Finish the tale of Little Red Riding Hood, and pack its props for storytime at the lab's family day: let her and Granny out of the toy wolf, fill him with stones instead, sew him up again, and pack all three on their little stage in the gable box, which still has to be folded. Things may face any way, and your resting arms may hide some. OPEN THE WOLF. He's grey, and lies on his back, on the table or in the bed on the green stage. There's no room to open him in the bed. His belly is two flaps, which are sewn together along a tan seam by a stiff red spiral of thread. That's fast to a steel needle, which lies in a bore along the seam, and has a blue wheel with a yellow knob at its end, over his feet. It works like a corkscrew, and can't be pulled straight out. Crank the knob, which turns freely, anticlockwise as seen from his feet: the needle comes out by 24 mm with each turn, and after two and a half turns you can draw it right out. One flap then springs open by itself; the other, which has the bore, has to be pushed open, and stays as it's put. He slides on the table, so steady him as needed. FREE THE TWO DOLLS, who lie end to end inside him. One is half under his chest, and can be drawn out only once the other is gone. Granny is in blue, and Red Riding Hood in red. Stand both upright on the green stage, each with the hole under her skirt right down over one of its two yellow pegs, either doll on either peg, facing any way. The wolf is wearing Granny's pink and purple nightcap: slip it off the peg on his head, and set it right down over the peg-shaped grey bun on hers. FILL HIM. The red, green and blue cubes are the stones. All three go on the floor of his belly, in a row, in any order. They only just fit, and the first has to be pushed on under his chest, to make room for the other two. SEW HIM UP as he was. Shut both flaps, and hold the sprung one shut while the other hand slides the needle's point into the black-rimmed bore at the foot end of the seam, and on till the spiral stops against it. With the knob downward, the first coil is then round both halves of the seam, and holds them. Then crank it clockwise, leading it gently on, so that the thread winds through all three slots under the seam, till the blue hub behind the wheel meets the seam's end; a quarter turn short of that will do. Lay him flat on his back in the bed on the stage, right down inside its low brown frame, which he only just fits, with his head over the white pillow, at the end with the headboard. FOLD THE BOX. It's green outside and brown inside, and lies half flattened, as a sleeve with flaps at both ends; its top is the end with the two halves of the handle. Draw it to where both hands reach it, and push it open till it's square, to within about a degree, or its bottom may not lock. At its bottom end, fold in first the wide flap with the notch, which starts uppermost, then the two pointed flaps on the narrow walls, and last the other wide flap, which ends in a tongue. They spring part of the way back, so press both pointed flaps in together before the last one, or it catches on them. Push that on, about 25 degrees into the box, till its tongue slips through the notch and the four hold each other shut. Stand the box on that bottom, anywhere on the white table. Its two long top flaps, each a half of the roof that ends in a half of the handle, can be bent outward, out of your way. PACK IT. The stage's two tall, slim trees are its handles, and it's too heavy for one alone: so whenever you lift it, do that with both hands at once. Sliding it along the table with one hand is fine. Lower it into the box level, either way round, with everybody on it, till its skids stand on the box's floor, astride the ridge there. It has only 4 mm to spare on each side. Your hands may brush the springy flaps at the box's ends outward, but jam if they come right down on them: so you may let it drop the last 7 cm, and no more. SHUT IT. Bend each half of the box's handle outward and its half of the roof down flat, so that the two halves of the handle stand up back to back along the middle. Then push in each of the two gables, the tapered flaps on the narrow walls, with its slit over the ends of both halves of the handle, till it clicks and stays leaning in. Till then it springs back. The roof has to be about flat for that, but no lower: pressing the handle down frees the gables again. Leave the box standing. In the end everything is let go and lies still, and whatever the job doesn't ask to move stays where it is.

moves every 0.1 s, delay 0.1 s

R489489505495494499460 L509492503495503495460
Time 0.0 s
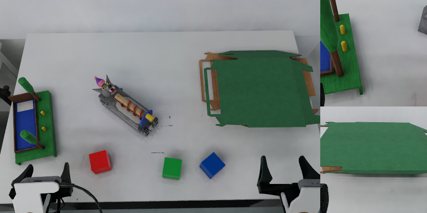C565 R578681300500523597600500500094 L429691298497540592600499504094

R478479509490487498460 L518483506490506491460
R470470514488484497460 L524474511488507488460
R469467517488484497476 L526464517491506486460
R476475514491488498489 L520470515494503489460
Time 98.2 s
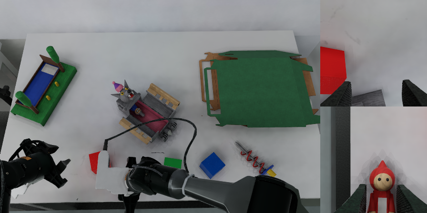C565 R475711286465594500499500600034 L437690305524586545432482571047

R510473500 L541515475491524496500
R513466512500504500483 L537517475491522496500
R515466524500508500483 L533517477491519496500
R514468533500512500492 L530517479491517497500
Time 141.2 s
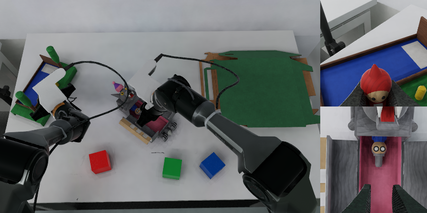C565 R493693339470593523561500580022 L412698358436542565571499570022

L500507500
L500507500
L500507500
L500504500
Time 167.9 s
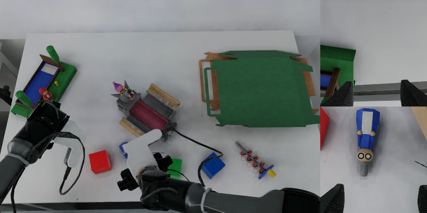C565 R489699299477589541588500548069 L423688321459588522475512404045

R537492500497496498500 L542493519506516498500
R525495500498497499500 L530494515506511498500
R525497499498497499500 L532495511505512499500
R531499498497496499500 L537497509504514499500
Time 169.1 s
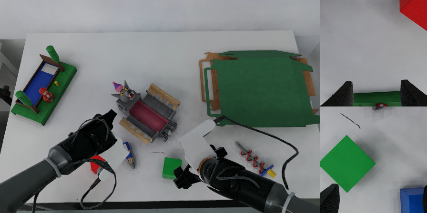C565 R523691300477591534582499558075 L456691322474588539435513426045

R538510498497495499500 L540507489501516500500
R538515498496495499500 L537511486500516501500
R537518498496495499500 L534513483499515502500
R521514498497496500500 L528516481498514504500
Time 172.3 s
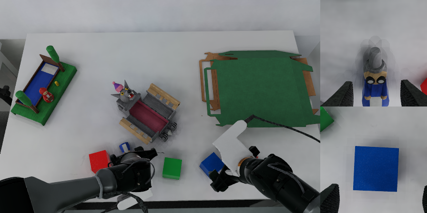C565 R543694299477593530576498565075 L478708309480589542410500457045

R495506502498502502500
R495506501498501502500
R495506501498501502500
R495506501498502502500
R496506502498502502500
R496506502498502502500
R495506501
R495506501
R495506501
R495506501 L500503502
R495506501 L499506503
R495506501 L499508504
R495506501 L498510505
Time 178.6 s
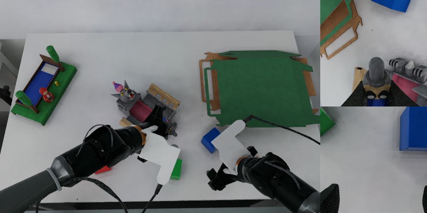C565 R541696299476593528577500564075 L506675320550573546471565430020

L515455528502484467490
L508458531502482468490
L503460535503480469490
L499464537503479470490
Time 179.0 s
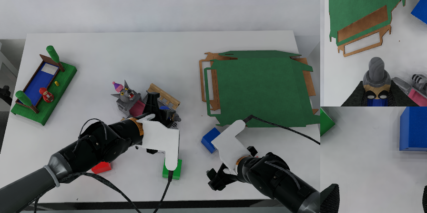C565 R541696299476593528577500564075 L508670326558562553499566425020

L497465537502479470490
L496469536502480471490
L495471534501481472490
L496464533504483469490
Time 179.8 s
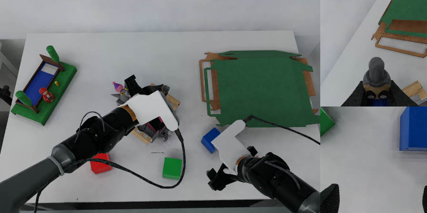C565 R541696299476593528577500564075 L503667343554545571553547430020

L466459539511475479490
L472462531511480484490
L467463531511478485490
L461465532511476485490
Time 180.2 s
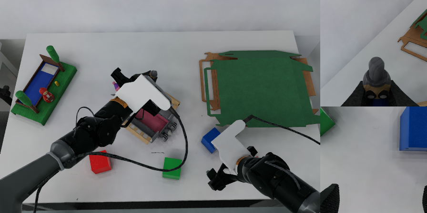C565 R541696299476593528577500564075 L496664351546538581572537442020

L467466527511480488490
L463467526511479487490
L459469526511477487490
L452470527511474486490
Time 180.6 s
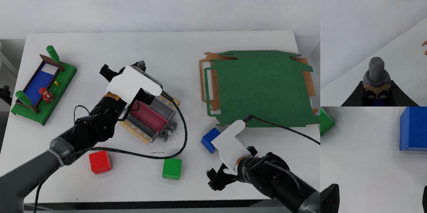C565 R541696299476593528577500564075 L488663357534533588584531455020

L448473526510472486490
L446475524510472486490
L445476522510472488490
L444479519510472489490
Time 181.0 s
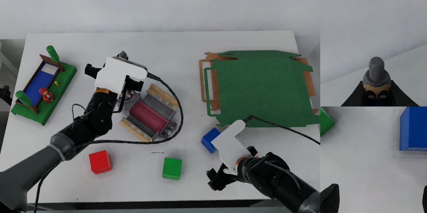C565 R541696299476593528577500564075 L476663364516530594595520477020

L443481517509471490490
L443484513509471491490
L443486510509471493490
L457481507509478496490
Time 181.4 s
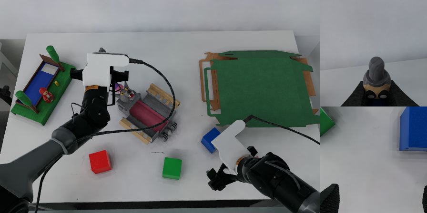C565 R541696299476593528577500564075 L461666368494530595599510503020

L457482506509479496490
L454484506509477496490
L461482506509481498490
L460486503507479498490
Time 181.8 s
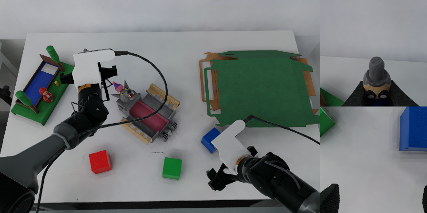C565 R541696299476593528577500564075 L450670370477532592597505522020

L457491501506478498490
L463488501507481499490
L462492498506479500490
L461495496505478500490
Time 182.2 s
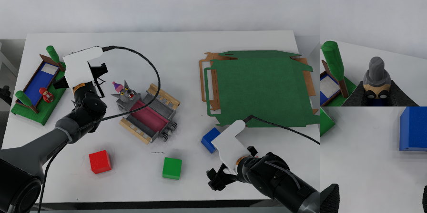C565 R541696299476593528577500564075 L441675370463535586592502539020

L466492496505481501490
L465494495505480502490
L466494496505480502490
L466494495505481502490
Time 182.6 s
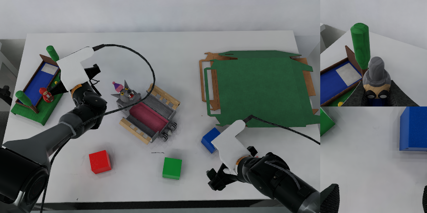C565 R541696299476593528577500564075 L433681369450539578584501554020

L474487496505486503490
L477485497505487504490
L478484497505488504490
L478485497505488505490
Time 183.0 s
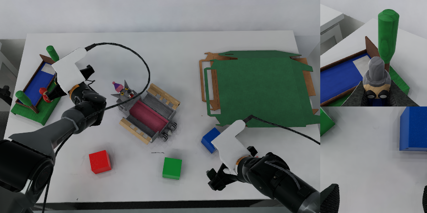C565 R541696299476593528577500564075 L428686368442541570577500564020

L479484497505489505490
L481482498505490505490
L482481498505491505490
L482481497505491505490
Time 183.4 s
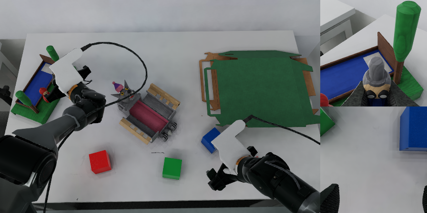C565 R541696299476593528577500564075 L424689367437543565572500569020

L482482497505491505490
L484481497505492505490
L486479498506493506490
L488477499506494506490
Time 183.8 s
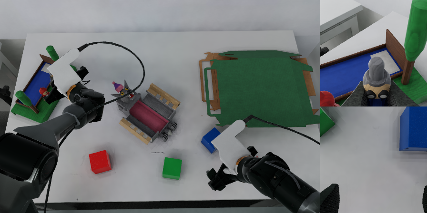C565 R541696299476593528577500564075 L422690367435544562569501572020

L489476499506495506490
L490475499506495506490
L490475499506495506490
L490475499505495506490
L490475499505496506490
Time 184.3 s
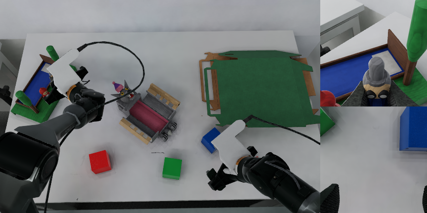C565 R541696299476593528577500564075 L422691367434543562568500573020

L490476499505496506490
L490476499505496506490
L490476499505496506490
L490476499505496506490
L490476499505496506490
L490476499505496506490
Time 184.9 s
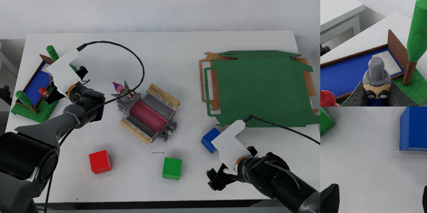C565 R541696299476593528577500564075 L422690367434543561568500573020

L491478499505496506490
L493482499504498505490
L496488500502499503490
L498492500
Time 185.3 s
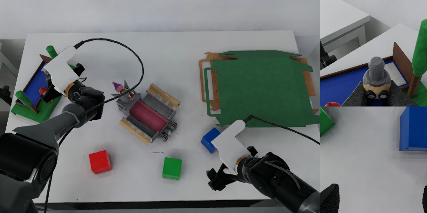C565 R541696299476593528577500564075 L420687367431539561566500575020

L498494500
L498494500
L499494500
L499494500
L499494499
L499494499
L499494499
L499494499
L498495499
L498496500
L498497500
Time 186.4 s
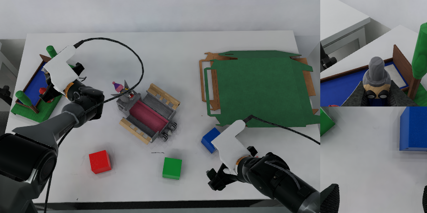C565 R541696299476593528577500564075 L419686367431538561566500575020

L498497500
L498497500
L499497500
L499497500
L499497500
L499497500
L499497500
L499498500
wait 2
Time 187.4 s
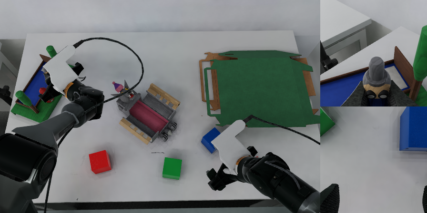C565 R541696299476593528577500564075 L419685367430538561566500575020

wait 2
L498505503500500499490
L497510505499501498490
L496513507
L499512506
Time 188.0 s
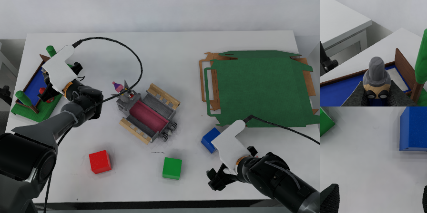C565 R541696299476593528577500564075 L418686367430537561565500576020

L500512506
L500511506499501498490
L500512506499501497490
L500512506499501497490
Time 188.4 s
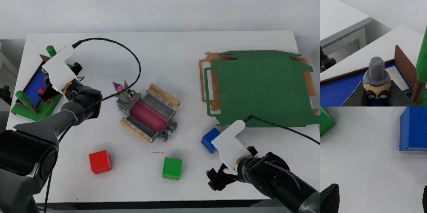C565 R541696299476593528577500564075 L417688369430538561566500575020

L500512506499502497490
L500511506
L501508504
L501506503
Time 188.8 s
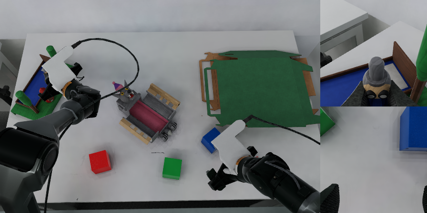C565 R541696299476593528577500564075 L417691370432540561567500574020

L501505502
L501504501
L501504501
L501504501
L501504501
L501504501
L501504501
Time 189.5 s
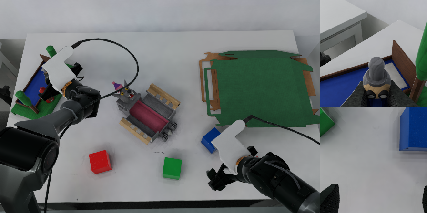C565 R541696299476593528577500564075 L417691370432540562567500574020

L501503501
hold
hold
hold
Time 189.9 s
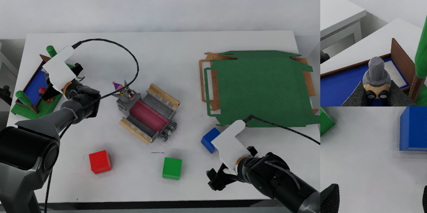C565 R541696299476593528577500564075 L417692371433541562567499574020

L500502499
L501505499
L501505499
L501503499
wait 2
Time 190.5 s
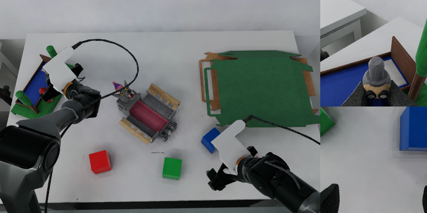C565 R541696299476593528577500564075 L417693371433541561567498574020

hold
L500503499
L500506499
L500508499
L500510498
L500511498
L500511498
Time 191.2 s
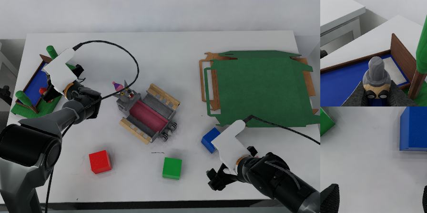C565 R541696299476593528577500564075 L417695371433541562567498574020

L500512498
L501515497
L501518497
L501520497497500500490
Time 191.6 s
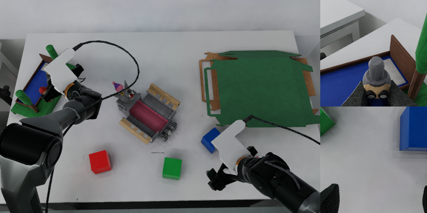C565 R541696299476593528577500564075 L417694372432538563567497574020

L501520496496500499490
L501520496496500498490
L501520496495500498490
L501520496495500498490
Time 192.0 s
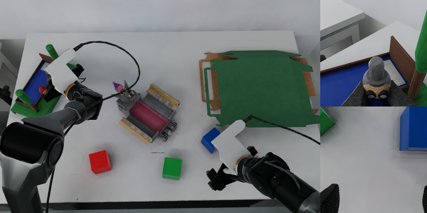C565 R541696299476593528577500564075 L417694372432537563567497574020

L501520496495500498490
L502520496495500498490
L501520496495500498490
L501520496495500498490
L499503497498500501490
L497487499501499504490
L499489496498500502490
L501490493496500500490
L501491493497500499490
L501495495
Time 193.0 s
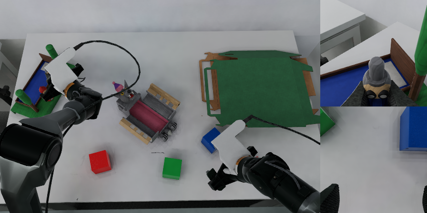C565 R541696299476593528577500564075 L417693371432537563567499574020

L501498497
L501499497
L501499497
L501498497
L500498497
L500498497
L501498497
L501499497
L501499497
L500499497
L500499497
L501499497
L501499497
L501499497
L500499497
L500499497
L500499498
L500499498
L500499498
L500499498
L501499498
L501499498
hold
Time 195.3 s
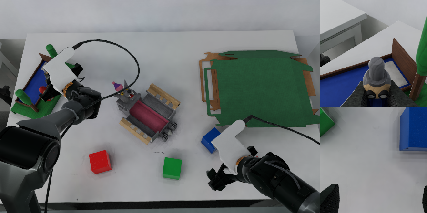C565 R541696299476593528577500564075 L417692371432539562567500574020

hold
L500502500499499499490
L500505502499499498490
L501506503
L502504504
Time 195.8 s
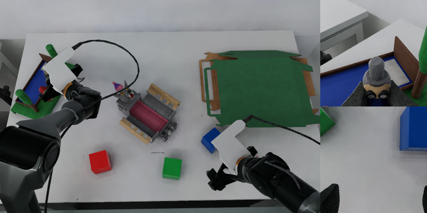C565 R541696299476593528577500564075 L417692370432540561567500575020

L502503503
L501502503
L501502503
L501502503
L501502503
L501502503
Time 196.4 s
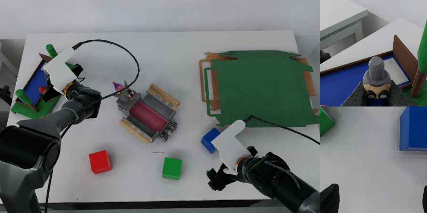C565 R541696299476593528577500564075 L417693370432540561567500575020

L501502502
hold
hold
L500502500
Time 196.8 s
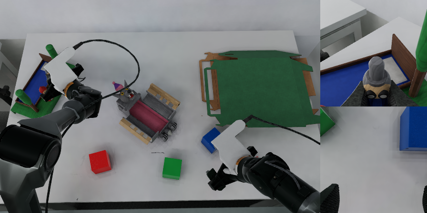C565 R541696299476593528577501564075 L417693371432540561567500574020

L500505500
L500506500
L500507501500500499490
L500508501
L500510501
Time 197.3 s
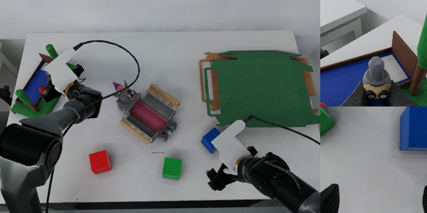C565 R541696299476593528577501564075 L417695371432541561566499575020

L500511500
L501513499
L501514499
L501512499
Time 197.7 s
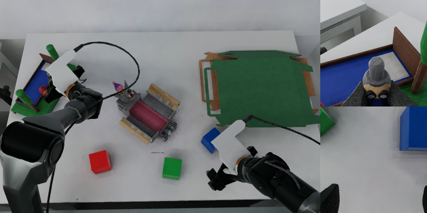C565 R541696299476593528577501564075 L417697371432541561566498575020

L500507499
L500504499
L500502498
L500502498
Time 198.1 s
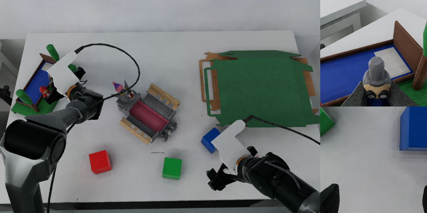C565 R541696299476593528577501564075 L417699371432541561566498575020

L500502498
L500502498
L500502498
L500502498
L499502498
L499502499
